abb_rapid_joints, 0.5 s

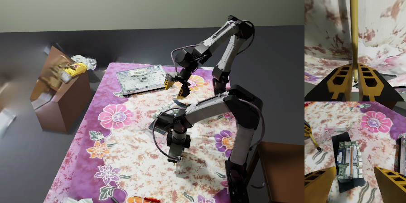R joints 31 71 39 -16 -7 -9, 276 -120 109, 51 45 -73, 68 -74 2, 83. L joints -21 92 50 -43 15 -104, 242 169 24, -1 -27 -96, 99 -14 3, 7. Camera 296 946 954, 6 -76 -65, -100 -9 1
T_ROB_R: MoveAbsJ [31.0,70.5,39.1,-16.4,-6.6,-9.5], vmax, fine, tool0;
T_ROB_R: g_MoveTo 82.6;
T_ROB_L: MoveAbsJ [-21.3,92.2,50.3,-42.6,15.4,-103.6], vmax, fine, tool0;
T_ROB_L: g_MoveTo 7.0;

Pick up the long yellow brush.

T_ROB_R: MoveAbsJ [35.1,76.0,26.2,3.2,-7.3,-8.0], vmax, fine, tool0;
T_ROB_R: g_MoveTo 82.4;
T_ROB_L: MoveAbsJ [-21.3,93.9,46.7,-38.2,16.7,-105.7], vmax, fine, tool0;
T_ROB_L: g_MoveTo 0.0;
